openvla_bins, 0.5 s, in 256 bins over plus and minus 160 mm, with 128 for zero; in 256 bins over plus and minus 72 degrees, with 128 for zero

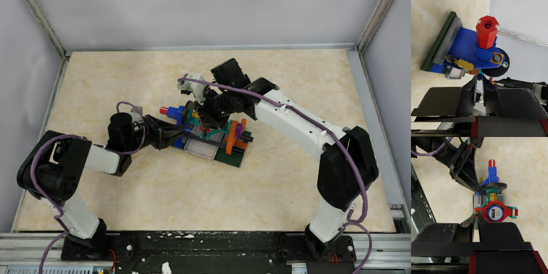R -3 -39 915, -63 19 75, 34 -80 49, 7. L -77 -24 990, 76 -40 51, 7 -73 -68, 12. Camera 953, -4 -49 -87

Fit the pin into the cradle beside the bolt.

129 125 130 129 128 128 0 128 128 128 128 128 128 0
